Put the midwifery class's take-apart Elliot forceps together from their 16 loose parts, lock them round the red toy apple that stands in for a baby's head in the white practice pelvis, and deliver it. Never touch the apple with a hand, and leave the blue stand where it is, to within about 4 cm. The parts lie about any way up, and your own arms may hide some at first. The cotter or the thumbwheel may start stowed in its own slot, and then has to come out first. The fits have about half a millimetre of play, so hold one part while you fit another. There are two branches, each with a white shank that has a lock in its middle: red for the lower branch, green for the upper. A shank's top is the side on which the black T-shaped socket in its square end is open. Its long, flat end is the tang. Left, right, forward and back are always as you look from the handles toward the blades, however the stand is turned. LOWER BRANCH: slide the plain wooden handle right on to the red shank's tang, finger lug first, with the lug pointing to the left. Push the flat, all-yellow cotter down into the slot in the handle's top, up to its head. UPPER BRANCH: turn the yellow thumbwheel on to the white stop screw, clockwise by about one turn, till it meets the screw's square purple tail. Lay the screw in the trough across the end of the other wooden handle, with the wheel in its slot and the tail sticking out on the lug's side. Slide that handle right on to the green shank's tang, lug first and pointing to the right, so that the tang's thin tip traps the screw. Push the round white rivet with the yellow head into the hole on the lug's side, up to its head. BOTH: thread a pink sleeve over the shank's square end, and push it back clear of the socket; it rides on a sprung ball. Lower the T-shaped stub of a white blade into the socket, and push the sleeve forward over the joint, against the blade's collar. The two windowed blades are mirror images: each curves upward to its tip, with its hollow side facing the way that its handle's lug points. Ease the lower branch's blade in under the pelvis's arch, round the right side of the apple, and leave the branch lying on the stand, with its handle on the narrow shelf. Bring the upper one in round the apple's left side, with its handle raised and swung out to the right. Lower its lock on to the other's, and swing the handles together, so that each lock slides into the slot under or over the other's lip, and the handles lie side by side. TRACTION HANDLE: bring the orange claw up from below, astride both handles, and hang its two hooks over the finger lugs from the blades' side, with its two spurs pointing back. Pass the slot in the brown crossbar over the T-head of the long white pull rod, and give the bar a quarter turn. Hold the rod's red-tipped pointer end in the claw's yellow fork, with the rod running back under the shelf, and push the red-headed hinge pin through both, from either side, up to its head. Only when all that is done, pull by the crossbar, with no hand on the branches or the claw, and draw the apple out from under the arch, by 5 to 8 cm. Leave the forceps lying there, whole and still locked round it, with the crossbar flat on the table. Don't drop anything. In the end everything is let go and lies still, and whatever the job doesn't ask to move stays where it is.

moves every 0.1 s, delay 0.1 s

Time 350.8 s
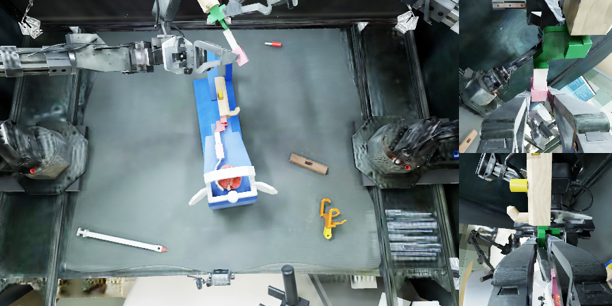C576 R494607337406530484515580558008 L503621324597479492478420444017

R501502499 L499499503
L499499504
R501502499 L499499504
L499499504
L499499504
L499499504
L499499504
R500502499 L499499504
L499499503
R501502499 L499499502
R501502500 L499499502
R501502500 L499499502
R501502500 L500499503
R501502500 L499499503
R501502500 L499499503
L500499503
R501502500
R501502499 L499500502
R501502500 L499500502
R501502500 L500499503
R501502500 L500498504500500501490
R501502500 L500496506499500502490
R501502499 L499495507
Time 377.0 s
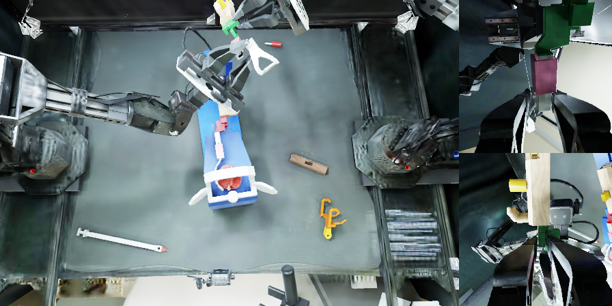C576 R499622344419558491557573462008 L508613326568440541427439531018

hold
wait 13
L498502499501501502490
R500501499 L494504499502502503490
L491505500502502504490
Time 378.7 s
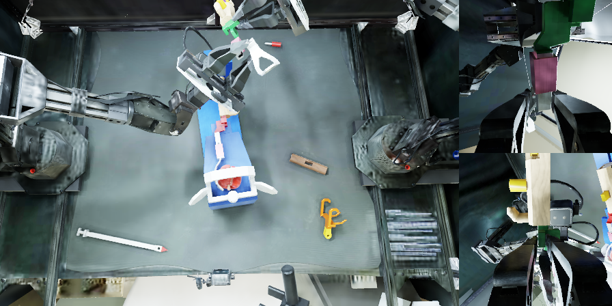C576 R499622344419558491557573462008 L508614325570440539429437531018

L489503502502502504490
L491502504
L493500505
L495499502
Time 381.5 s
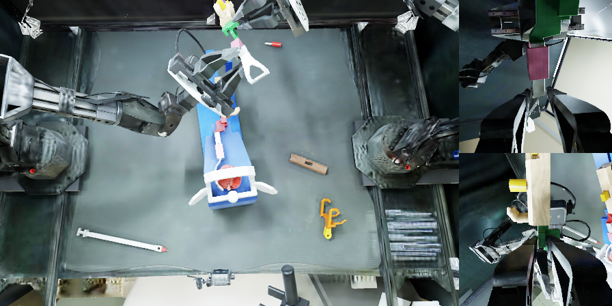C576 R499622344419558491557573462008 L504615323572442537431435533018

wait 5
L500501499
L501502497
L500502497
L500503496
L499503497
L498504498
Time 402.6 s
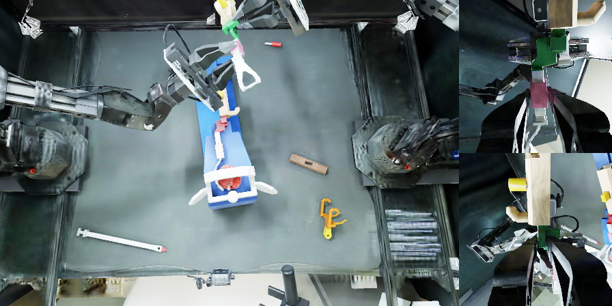C576 R499622344419558492557573462008 L502621330580461546444425535017

R499501497 L501496488
R499500497 L502498488500503500490
R499500497 L502497488500503500490
R499500497 L502497488500503500490
R499501497 L501496488
R499500497 L502497488
R499501497 L502497488
R499500497 L502497488
R499500498 L502497488500503500490
R499500497 L502497488500503500490
R499500498 L502497489
R499500498 L502497489
R499500498 L501496489
R499500498 L502497489
R499500498 L502497489
R499500498 L501497490
R499500498 L501497489
L501497490
L501497490
L501497490
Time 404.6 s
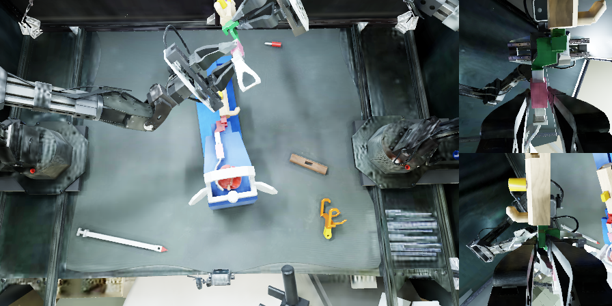C576 R499622344419558491557573462008 L503621329580461546444425535017

L502498490
L501498491
L501499494
L502500495
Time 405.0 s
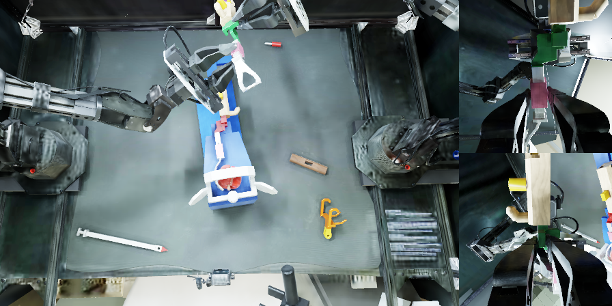C576 R499622344419558491557573462008 L503620328580461545444426536017

L501500495
L501500495
L501500495
L501500495
L501500495
L501499495
L501499495
L501500495
L501500495
L501500496
L501500496
L501500496
L501499497
L501501497
L501500498
L501500496
L501499494500499500490
L500497492
L500496491499498500490
R501500502 L501496492500499499490
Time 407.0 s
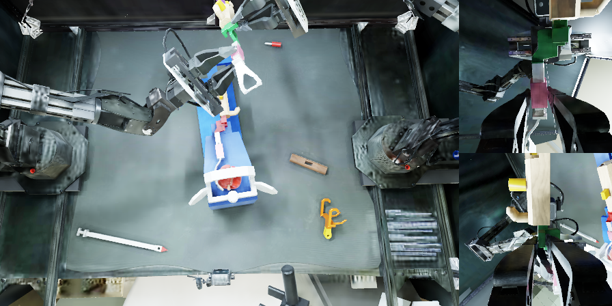C576 R499622343419558490557573463008 L503619326580462546444426536017

R501500502 L501497493501501498490
R501499502 L501499497502502497490
R502500502 L501499496503503496490
R502500503 L502500496502501499490
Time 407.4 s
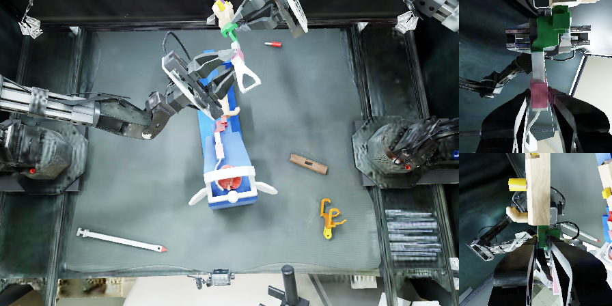C576 R498622343419558490557573463008 L502618324580459545442427536017

R502501503 L502500496500499503490
R502501504 L502501495499499505490
R502501504 L502500494497499506490
R502501504 L502499493499500501490
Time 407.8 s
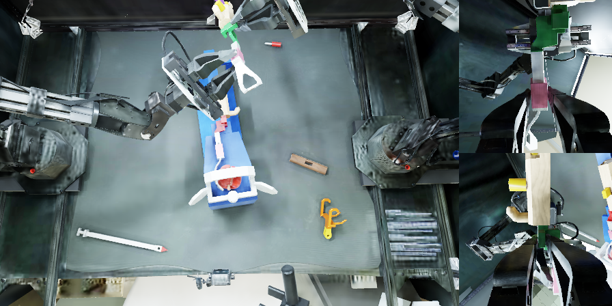C576 R498622342419558490557573463008 L503618324580462546444425536017

R502501504 L502499493501502497490
R503501505 L502498494502502497490
R503502505 L503500495
R503502507 L503501495
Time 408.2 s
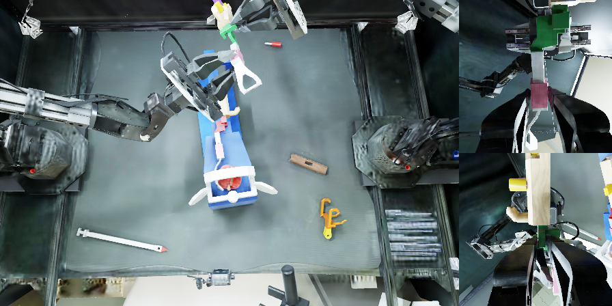C576 R498622341419557489557573462008 L502617323580461546443426536017

R503503507 L503501496
R503503507 L503501496
R503503507 L503501495
R504502507 L503502496
R503502507 L503501496
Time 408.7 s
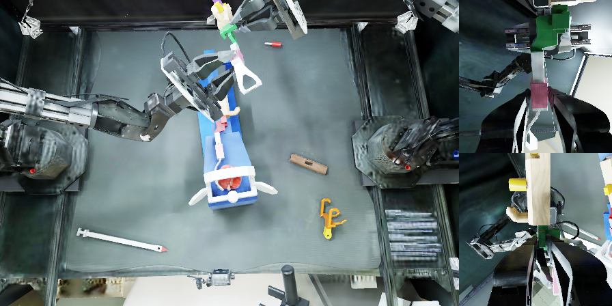C576 R498622341419557489557573462008 L502617323580460545443426536017

R503502507 L503501496
R504502506 L503502496
R503502507 L503500496
R504502507 L503501497
R503502508 L503501496
R504502507 L503501497
R503502508 L503501497
R504502507 L503501497
R503502507 L503501496
R504502508 L503502496
R503502507 L502501496
R501501503 L501500496
R500500499 L500499495
R500500499 L500500495
L500501495
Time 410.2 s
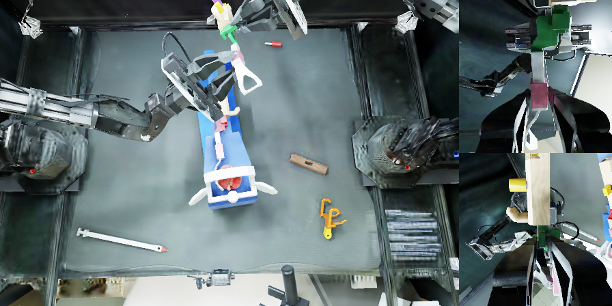C576 R498622341419558490557573463008 L502617323580460545443426535017

L500500497500500500516
L500500497500500500516
L500500497500500500513
L498502509
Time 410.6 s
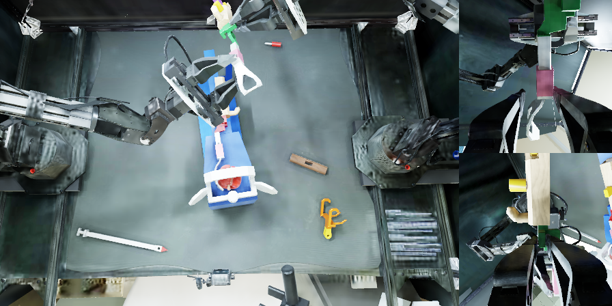C576 R498622342419558491557574463008 L503617319581459542444426536031

R500501498 L498502512499497501500
L498502513499497501500
L498502514498496501500
L497502515498496500500
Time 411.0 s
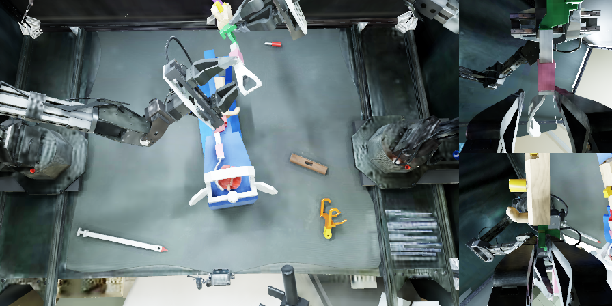C576 R498622342419558491557573463008 L503617318582459541444425537033

L498502515498496500500
L497502515498496500500
L497502514498496500500
L489506510498496501500
L481510507498496501500
L478514510500494504500
L478517518501492507500
L487520537505487517512
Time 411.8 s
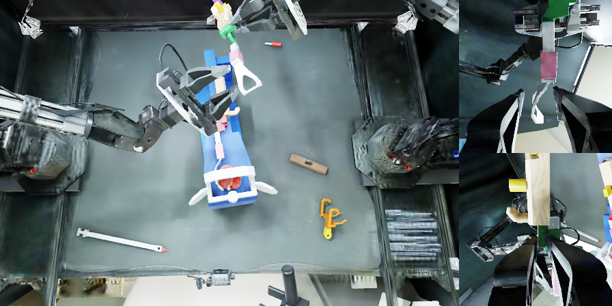C576 R498622341419558491557573462008 L499620315583461540447423535033

L495523551508484525512
R508493505502503501493 L498527561511484531507
R515484510504506502493 L497530566511486534500
R525472517508509503493 L495530560511490534500
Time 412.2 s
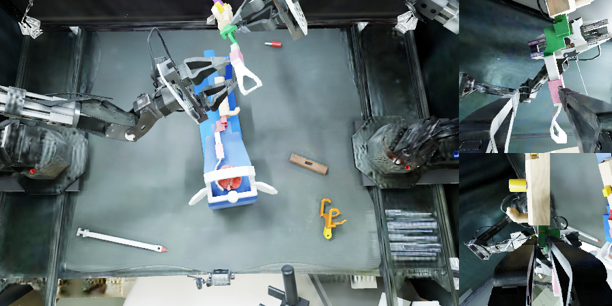C576 R499621342419558493556574462008 L500629326588485546475404516044

R532464521510512504493 L494528554511493534500
R534461523511513504493 L492528547512498533500
R535462522511513503493 L491528542511501533500
R531465519510512503493 L489526536512506531500
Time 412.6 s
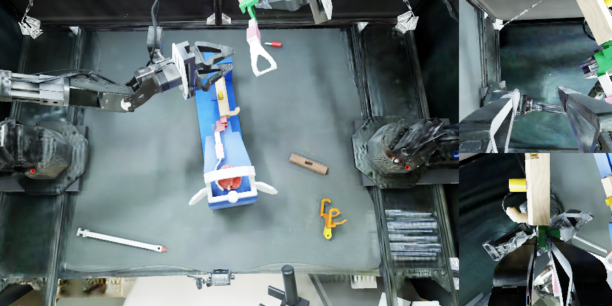C576 R510609349417555510548579462008 L499640337588516545520402497044

R528467517509511503493 L488525530511510529500
R517477511507506503493 L487522524511514527500
R508486506504503502493 L487518520510517524500
R502491504503501501493 L487515515509520521500
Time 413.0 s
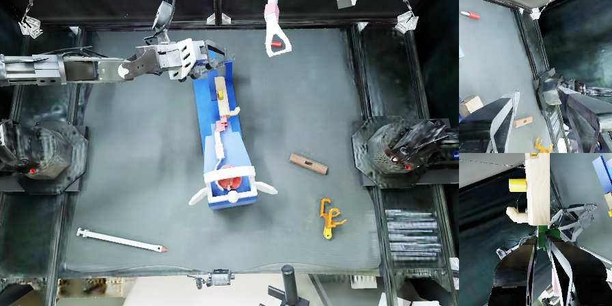C576 R517603353417552521542583463008 L497649340586541530549417473044

R501493503 L487514513511522521500
R501493502 L487513510512525517500
R501493503 L488511507511528514500
R501494503 L489505505508529509500
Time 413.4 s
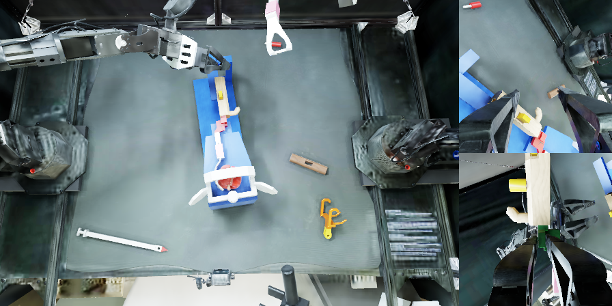C576 R517603353417552521542583463008 L494653338581558508550439439044

R501494503 L489503504507530506500
R501494503 L490497503506530501500
R501494502 L490495502505531499500
R501494502 L490490503505531495500
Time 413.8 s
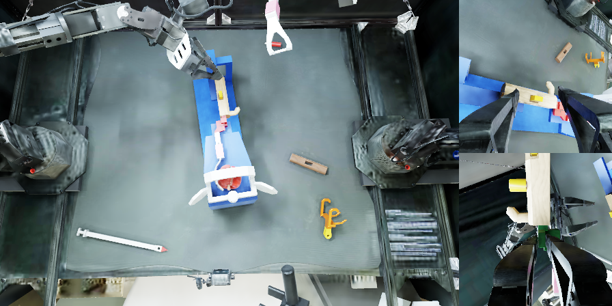C576 R517602353417552521542583463008 L491654335574564482520452415044

R501496501 L490487504504531492500
R501496502 L490485506503530489500
R501496501 L491482507503530487500
R501496502 L491480509502529484500
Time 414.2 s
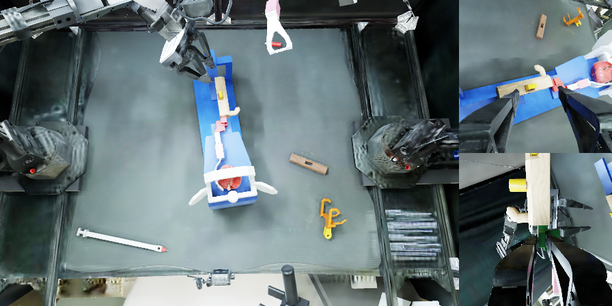C576 R517602353417551521542583464008 L488651332566562457476463410044

R501496502 L491480510501529482500
R501497501 L492481512500528480500
R501497502 L493480514500528478500
R501497501 L497483517499527476500
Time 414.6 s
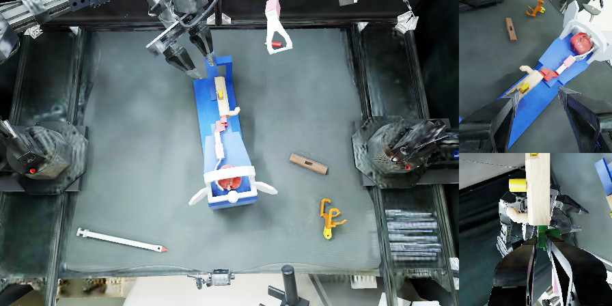C576 R517602353417551521542583464008 L485648332556554438439476424044

R501497501 L501485519498526475500
R501498501 L516498519498523476500
R500497501 L529510520497521477500
R500498501 L538521514497513483500
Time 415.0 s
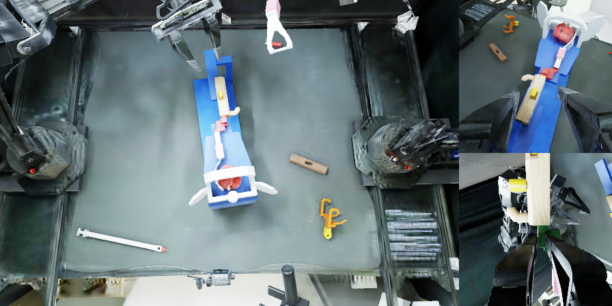C576 R517602353417551522542583464008 L490649337542544421411502454044

R501498501 L540524503496508489500
R501498501 L535520498496502493500
R500498500 L529514498496500494500
R501498501 L516502503495498495500
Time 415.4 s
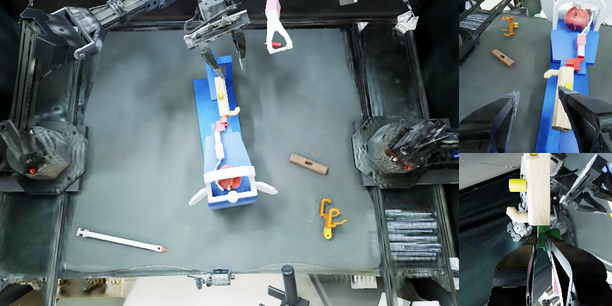C576 R517602353417551522542583464008 L503661335537541417408508463044

R501498501 L506494508495497496500
R500498500 L501488510496497496500
R500498500 L500487511496496496500
R500498500 L499492511495496497500
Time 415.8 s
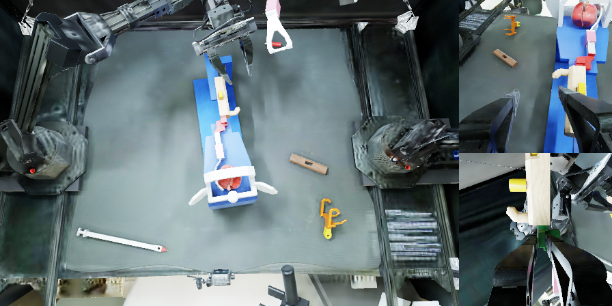C576 R517602353417551522542583464008 L505663335537541417408508463044

R500498500 L499496510495497498500
R500498500 L499495509494497498500
R501498501 L498493510495497498500
R500498500 L498490510495497497500
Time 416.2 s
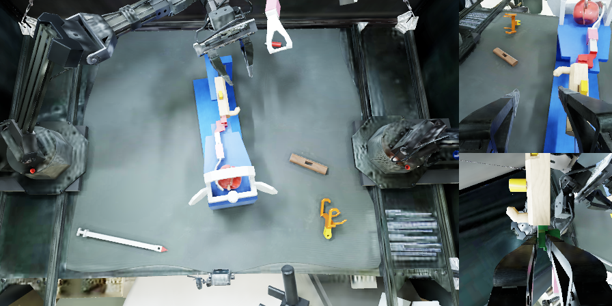C576 R517601353417551522542583464008 L505664335537541417408507462044

R500498500 L498489510495497497500
R500498500 L498488509495497497500
R500498500 L498488510495497497500
R500498500 L499488509495497497500
R500498500 L499489510496497497500
R500498500 L498488510496497497500
R500498500 L498488510495497497500
L498488510495497497500
L498488510495497497500
L499487510496496497500
L499487510496496497500
L498487510496497497500
L498487510495497497500
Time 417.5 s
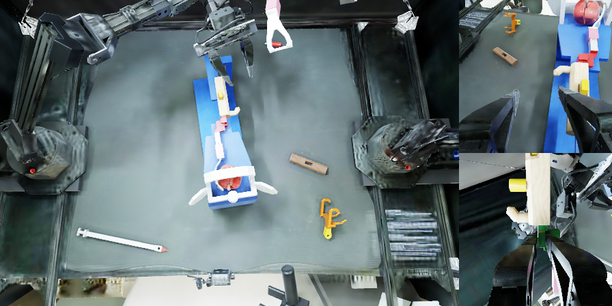C576 R517601354417551522542584465008 L505665335537541417408507462044

L498487510495497497500
R493502496502496497493 L498487509495497497500
R486504491505493493493 L498488509496497497500
R475509484508487488493 L498488510496497497500
R467513478510483484493 L498487510496497497500
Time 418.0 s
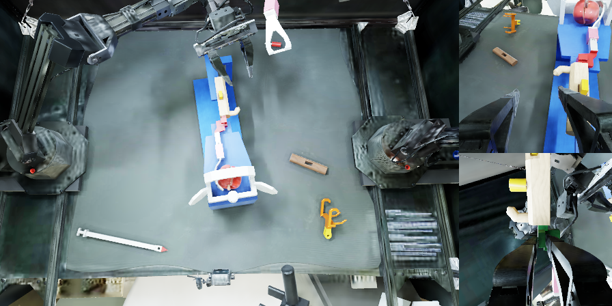C576 R513601352419554520549583473008 L505665335537541416408507463044

R461516473514480481493 L498487510496497497500
R458519470517478479493 L498487510496497497500
R457519465520478478493 L498487509496497497500
R457519462521478478493 L498487510496497497500
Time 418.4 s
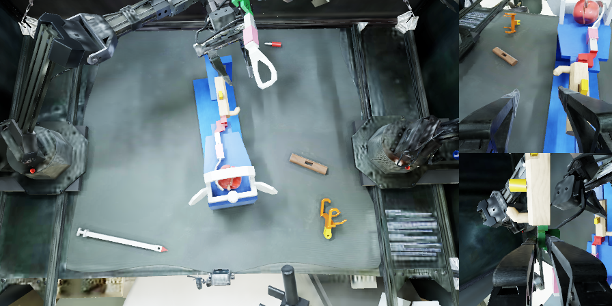C576 R499606341429569514570571504008 L505664335537540416408507463044

R458521461522479479493 L498489509496497497500
R460521461522481480493 L498489509496497497500
R468537475518487480493 L498490510497497498500
R475552490514492480493 L498491510497497498500
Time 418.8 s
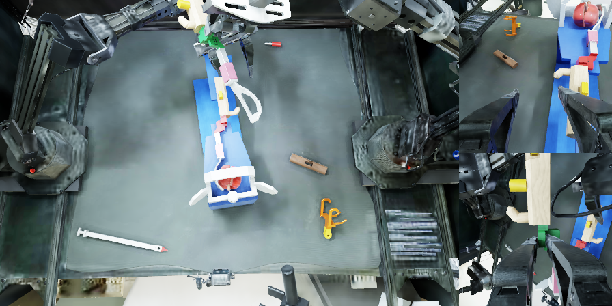C576 R486613329441579516578552535008 L505664335537539416408508462044

R481561501512495481493 L498491510497497498500
R484564503511496481493 L498491510497497498500
R487563500511495481493 L498491510497497498500
R489562495512494481493 L498491510497497498500
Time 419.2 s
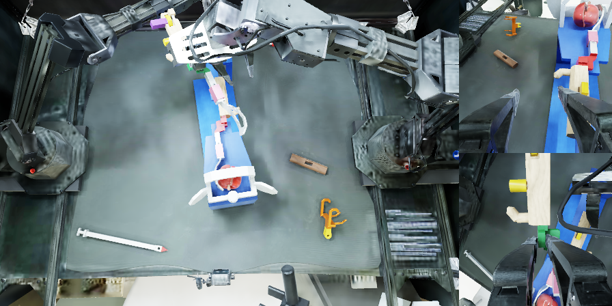C576 R478634328458587525584527547008 L505664335537539416408508462044

R493554496511494483493 L498491510497497498500
R497547496510494485493 L498491510498497498500
R504531492507497490493 L498493509498498498500
R509519487504499495493 L498495506
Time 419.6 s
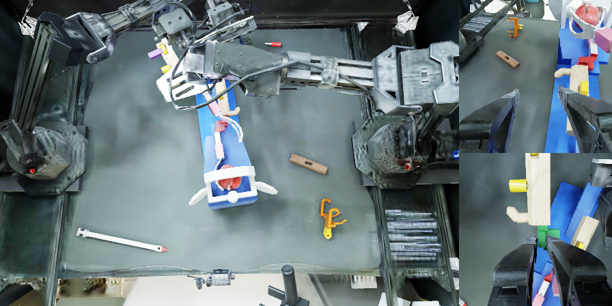C576 R475652326471590533583507555008 L505663336539538416408508461044

R509509489502500498493 L499495502
R507501494 L500495502
R506495499 L500496502
R506493501 L499496502
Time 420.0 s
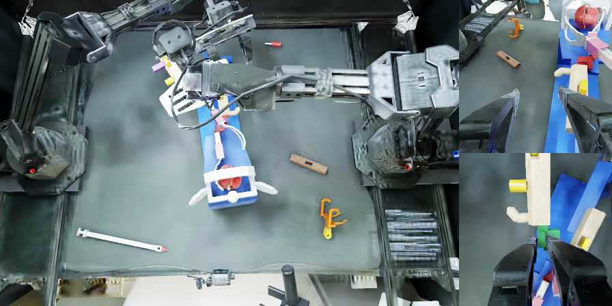C576 R476657323474591534583503556008 L505663336539537416408508461044

R506498500501501499493 L499496502
R505502500 L499496502
R505502500 L500496502
R505501500 L499496502
R505500501 L500496501
R506500501 L499496502
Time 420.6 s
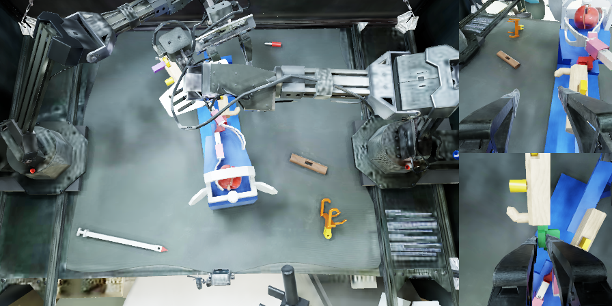C576 R476658323474591534583502556008 L505663336539537416408508461044

R504499500 L499496502
R503498501 L500495502
R504498501 L500496502
R504498501 L499496502
R503498500 L499496502
R503497500 L499496502
R503498500 L499496502
R503498501 L499496502
R504497501 L499496502
R503498501 L499496502
R503497500 L499496502
R503497501 L499496502
R503497500 L500497502
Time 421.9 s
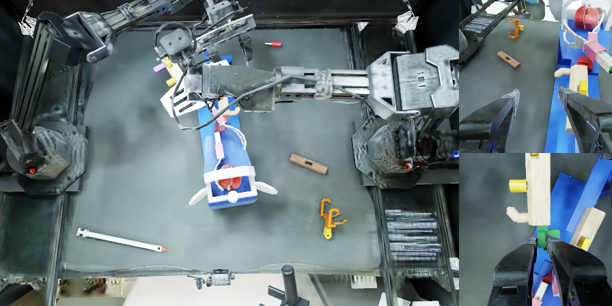C576 R476658323475591534583502556008 L505662336539537416408508461044

R503497500 L500497502
R503497500 L500498501
R503498501 L500498500
R503497500 L500498500
R503497500 L500498500
R503497500
R503497500 L500498500
R503497501
R503497500
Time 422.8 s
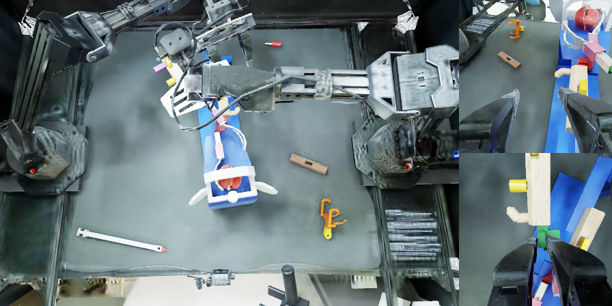C576 R476659324475591534583501556008 L505662337540536416409508460044

R502496499
R501496499
R501497499
R501498499
